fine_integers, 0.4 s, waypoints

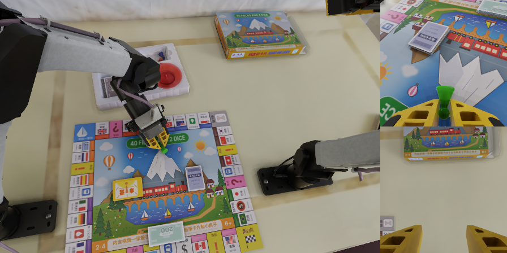R 277 -399 301, 46 -2 -89, -1 -100 1, 38. L 132 -1 36, -73 -41 -55, -45 89 -6, 8. Camera -78 6 558, 43 -16 -89, -16 -98 10
27678,-39941,30143,30386,-113,7374,3843,13166,-109,3635,4725,-21172,3354,814

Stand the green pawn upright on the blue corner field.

27678,-39889,30110,30334,-40,7426,3910,13341,-266,4662,4567,-21356,3644,286
